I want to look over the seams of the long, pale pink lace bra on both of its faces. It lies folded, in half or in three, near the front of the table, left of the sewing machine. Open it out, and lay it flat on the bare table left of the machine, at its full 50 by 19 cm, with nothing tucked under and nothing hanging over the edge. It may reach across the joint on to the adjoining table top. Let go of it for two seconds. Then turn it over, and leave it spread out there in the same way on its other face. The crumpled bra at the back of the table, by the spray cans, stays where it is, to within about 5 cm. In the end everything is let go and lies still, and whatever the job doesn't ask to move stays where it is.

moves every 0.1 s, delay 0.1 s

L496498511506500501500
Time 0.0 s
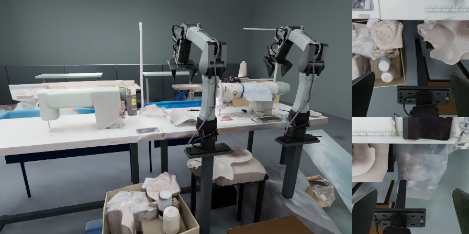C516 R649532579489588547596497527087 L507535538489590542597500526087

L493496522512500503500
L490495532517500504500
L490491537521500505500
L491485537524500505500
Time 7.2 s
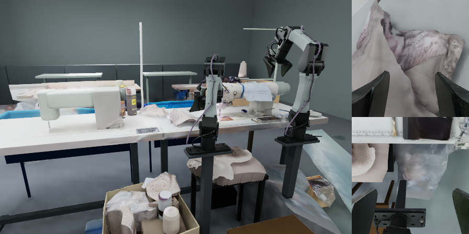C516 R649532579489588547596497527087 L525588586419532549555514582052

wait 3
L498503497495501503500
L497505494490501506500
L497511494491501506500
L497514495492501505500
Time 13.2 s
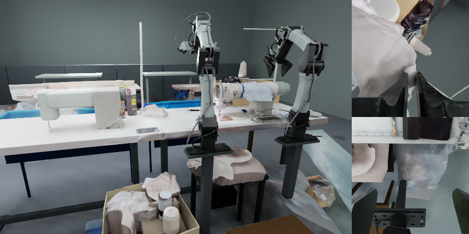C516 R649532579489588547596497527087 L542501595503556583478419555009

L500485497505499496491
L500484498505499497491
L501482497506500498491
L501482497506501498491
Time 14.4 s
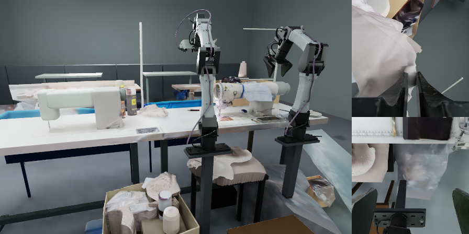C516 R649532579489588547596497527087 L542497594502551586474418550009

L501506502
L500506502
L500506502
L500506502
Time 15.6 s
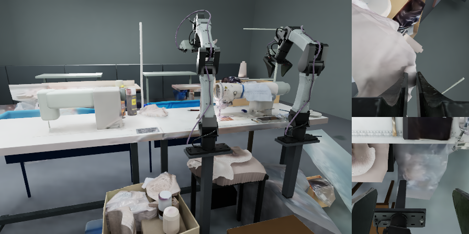C516 R649532579489588547596497527087 L542497595503552585474418551009

L499502500
hold
hold
hold
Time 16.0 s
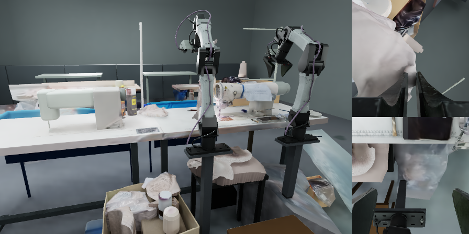C516 R649532579489588547596497527087 L542497595503552585474418551009

hold
hold
hold
hold
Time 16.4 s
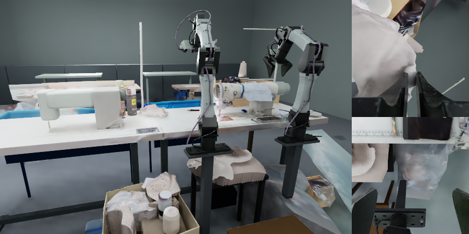C516 R649532579489588547596497527087 L542497595503552585474418551009

hold
hold
hold
hold
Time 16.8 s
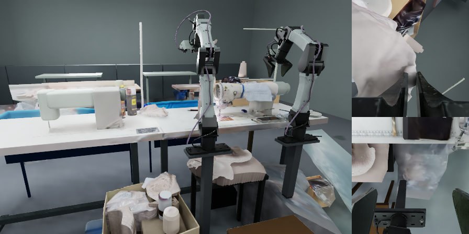C516 R649532579489588547596497527087 L542498595503552585474418551009

hold
hold
hold
hold
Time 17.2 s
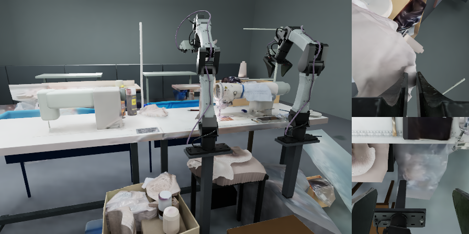C516 R649532579489588547596497527087 L542498595503553585474418552009

hold
hold
hold
hold
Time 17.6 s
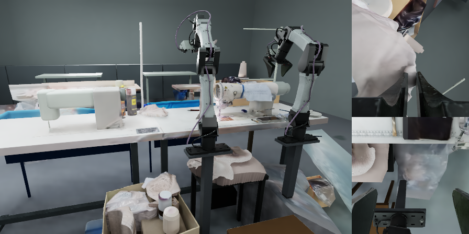C516 R649532579489588547596497527087 L542498595503553585474418552009

hold
hold
hold
hold
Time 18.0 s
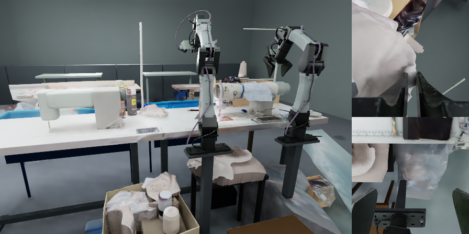C516 R649532579489588547596497527087 L542498595503553585474418552009

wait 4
L489509497
L478519494501501501491
L469520490503501502491
L476493490511501502491
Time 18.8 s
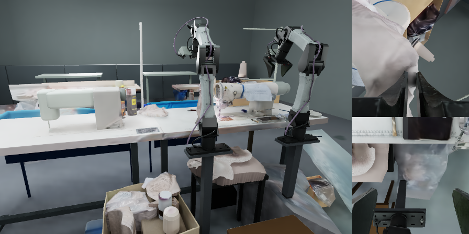C516 R649532579489588547596497527087 L538511594503562579473425560009

L480480491516503503491
L480482491516504504491
L473494490513503504491
L478491493511503504491
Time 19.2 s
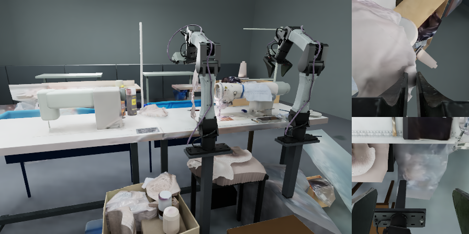C516 R649532579489588547596497527087 L529517591502560580473423558009

L481493493511504504491
L482495490512504504491
L475502486511504504491
L481493489511503504491
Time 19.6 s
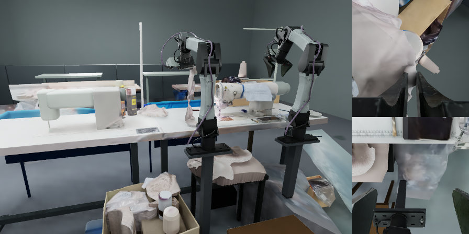C516 R649532579489588547596497527087 L520524588502559581473422557009

L483492489511504505491
L485497486511505506491
L480505481509504506491
L484498485509503506491
